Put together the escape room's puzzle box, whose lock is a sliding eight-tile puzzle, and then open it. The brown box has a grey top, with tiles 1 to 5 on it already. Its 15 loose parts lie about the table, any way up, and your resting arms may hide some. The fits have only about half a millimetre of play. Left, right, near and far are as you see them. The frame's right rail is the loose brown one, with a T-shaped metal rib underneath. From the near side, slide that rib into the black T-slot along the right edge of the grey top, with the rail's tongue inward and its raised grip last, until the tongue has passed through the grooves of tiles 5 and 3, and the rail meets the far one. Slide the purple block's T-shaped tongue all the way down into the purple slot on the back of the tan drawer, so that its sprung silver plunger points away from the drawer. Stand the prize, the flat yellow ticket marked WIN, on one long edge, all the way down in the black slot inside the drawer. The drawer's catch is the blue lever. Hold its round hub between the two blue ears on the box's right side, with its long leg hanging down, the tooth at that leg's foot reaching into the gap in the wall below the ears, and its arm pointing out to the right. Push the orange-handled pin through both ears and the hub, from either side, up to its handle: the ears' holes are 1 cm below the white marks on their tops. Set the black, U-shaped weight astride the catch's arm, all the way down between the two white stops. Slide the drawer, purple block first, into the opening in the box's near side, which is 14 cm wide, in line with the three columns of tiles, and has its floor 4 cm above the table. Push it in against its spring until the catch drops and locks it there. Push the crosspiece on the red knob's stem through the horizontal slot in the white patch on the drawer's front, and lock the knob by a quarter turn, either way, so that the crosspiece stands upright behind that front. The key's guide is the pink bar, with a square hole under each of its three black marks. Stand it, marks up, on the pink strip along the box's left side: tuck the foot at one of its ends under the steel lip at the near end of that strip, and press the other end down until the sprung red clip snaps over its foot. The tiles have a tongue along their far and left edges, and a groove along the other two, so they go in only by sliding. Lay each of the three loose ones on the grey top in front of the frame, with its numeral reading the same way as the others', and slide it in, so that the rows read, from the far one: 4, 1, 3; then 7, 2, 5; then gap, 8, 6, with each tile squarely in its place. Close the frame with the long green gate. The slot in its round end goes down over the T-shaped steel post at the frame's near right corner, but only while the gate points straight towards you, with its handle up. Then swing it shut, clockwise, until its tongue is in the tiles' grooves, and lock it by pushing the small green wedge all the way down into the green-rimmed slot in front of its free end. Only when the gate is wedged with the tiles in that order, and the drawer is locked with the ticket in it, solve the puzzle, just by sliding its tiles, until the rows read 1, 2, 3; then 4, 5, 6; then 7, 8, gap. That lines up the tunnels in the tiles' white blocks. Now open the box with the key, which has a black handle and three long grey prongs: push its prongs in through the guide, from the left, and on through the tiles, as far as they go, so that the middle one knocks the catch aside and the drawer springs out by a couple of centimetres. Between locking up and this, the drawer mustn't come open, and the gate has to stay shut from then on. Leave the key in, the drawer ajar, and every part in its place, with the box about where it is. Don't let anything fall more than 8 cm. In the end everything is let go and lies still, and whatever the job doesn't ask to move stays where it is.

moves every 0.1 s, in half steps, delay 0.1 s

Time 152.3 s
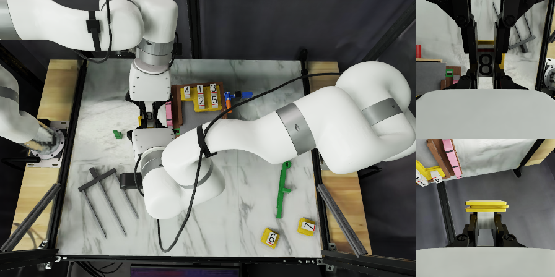C570 R458670327473552581595527514020 L456676331479590462405473486019

R501498496500500500511
R502496494
R504492484
R507486477
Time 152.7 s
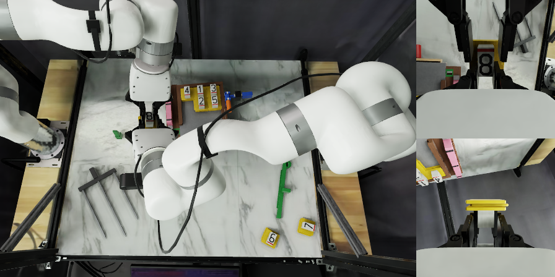C570 R458669326473552581595527514031 L456676331479590462405473486019

R524480458494500498500
R542474445487500495500
R577480443467498490500 L503514497503500499490
R608494451450500486500 L509528493506502496490
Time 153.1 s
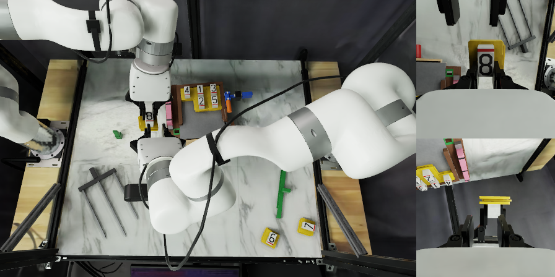C570 R466667317476560576596524511031 L456676331480591463405473486020

R622494458444500483500 L514552486510504495490
R624498461445500482500 L517570483513504494490
R624496461447500482500 L522596476515504493490
R622496458447500482500 L525614473521504491490
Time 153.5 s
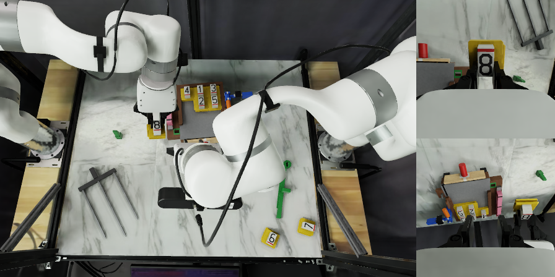C570 R491667306486589544599514504031 L461688329485595471403480486019

R612496463452502484500 L522624470521504491490
R599498469457502488500 L522624470521506491490
R572502478467500490500 L520624469522508491490
R554500488478500492500 L521624465521508491490
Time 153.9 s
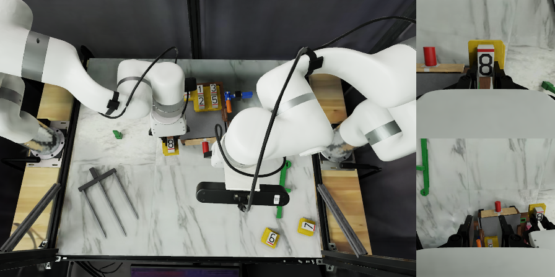C570 R513666297496599511600504500031 L468712323494599488401492487019

R535502492485500494500 L515606471516506491490
R526500495491500497500 L508590478513504494490
R514502497 L505564487507502498490
L498550495
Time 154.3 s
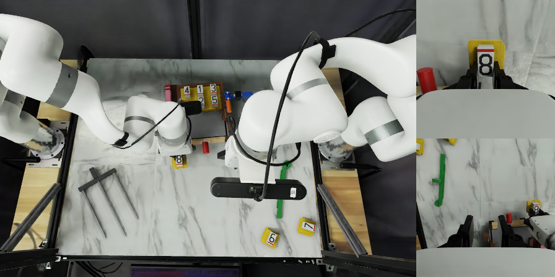C570 R520666295500600501600500500031 L472732318500600499401500490020

L500530500
L498522499
L500514500
L500512500
